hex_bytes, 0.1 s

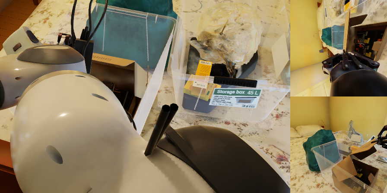R -176 561 634, 21 51 83, -14 86 -49, 2. Camera 936, 0 75 66, 100 0 0

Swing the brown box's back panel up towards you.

8008037F8800800800FEF
